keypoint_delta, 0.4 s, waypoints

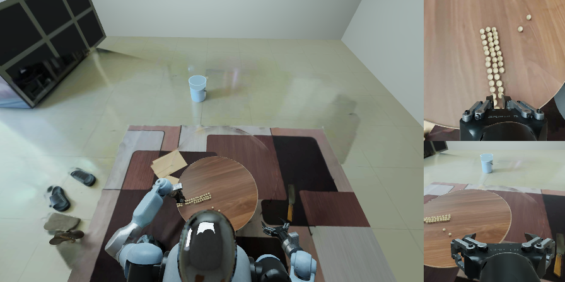R 341 1109 314, -18 60 78, 98 3 20, 104. L -183 1322 499, 34 94 5, 17 -1 -98, 20. Camera 1356, 1 78 62, 100 -1 0

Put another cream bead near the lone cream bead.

L487500503500500496498500505
